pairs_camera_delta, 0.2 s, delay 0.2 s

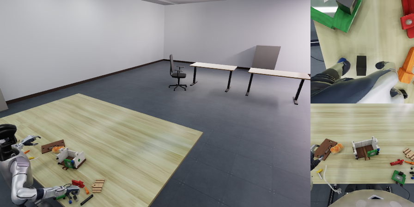R -571 653 1185, -1 91 41, 63 -31 71, 39, tips -2 69 136, -1 122 134, -11 81 87, -26 81 86, -39 85 77. L -1023 328 1464, 62 35 70, 23 -94 27, 41, tips 0 71 135, 0 126 135, 12 82 88, 27 82 88, 40 85 79. Camera 1109, 0 -91 -41

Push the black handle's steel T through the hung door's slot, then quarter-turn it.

R: position x=-3 y=+13 z=+4 rotation rx=+0.0 ry=-0.1 rz=+0.4 grip=-2 thumb thumb_x=+0 thumb_y=+0 thumb_z=+0 index index_x=+0 index_y=+0 index_z=+0 middle middle_x=+0 middle_y=+0 middle_z=+0 | L: position x=+0 y=+0 z=+0 grip=+4 thumb thumb_x=+0 thumb_y=+0 thumb_z=+0 index index_x=+0 index_y=+0 index_z=+0 ring ring_x=+0 ring_y=+0 ring_z=+0 little little_x=+0 little_y=+0 little_z=+0
